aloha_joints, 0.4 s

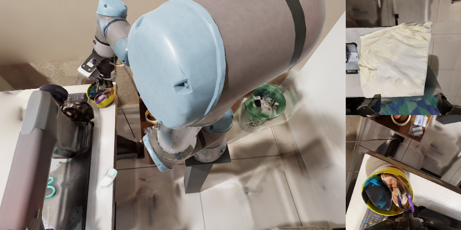R joints 25 -100 137 -127 -66 -89, 361 -483 112, 38 17 -91, -41 91 0, 0. L joints 71 -126 113 -102 -81 -15, 376 337 413, 46 1 -89, 2 100 3, 87. Camera 142 14 765, -4 -49 -87, -99 10 -1
[1.238, -2.192, 1.965, -1.782, -1.406, -0.257, 0.99, 0.438, -1.752, 2.399, -2.216, -1.153, -1.552, 0.00]

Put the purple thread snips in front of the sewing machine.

[1.238, -2.192, 1.965, -1.782, -1.406, -0.257, 0.99, 0.519, -1.703, 2.340, -2.204, -1.258, -1.587, 0.51]
